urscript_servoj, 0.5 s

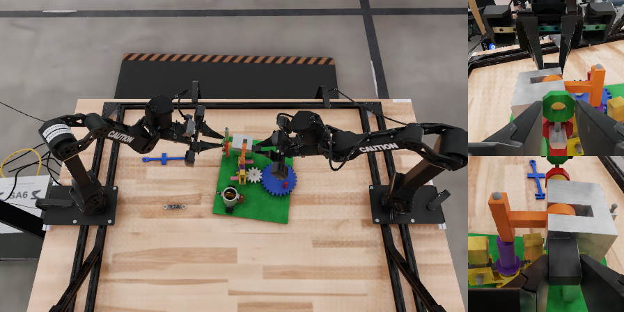R joints -21 90 42 19 -8 -13, 141 -49 127, 19 85 -50, 98 -15 12, 19. L joints 39 100 34 54 47 17, 156 71 151, -15 -98 -15, -98 17 -14, 19. Camera -306 25 1042, 42 0 -91, 0 -100 -1
servoj([-0.3701, 1.5780, 0.7264, 0.3261, -0.1427, -0.2256]) # right
rq_move(195) # right
servoj([0.6852, 1.7436, 0.5890, 0.9371, 0.8251, 0.2931]) # left
rq_move(194) # left

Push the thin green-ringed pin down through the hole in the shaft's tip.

rq_move(243) # right
servoj([0.6863, 1.7791, 0.5807, 0.9820, 0.8254, 0.2913]) # left
rq_move(240) # left
